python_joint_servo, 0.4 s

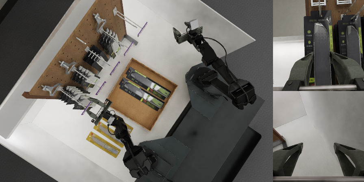R joints -29 -37 60 3 10 3, 288 -433 272, 75 -35 -56, -48 -87 -9, 68. L joints -20 11 47 -18 -86 12, 447 206 357, 90 0 43, 1 -100 -3, 38. Camera 251 54 1436, 3 -4 -100, -82 -57 0
right.servo_j([-0.514, -0.651, 1.050, 0.044, 0.170, 0.049])
right.gripper.move(0.068)
left.servo_j([-0.347, 0.187, 0.818, -0.310, -1.493, 0.215])
left.gripper.move(0.038)

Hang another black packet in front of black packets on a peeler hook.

right.gripper.move(0.069)
left.servo_j([-0.324, 0.238, 0.759, -0.281, -1.511, 0.187])
left.gripper.move(0.000)
